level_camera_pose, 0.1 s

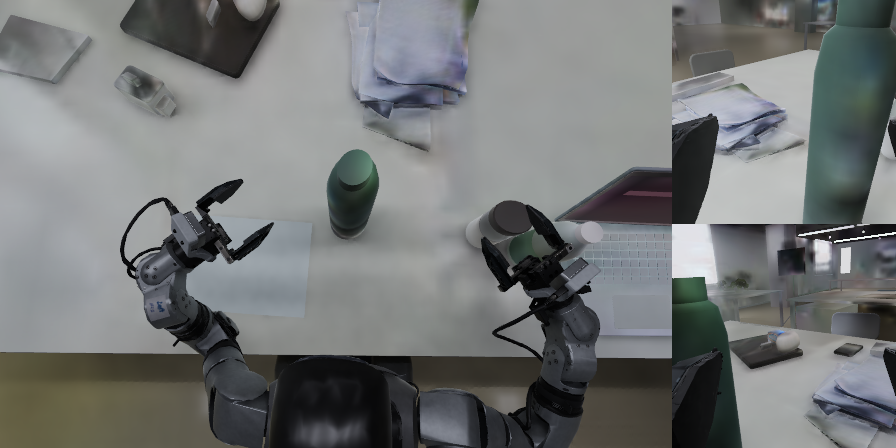R 247 547 111, -56 -23 80, 81 4 58, 79. L -135 570 151, 80 -8 60, 60 -1 -80, 80. Camera 850, -1 98 21, 100 1 0
R562637278444477580581504558079 L466643288580492560560499420080

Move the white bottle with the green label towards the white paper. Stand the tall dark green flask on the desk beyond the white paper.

R579641271459480589591502542080 L477635290588486545546499411080
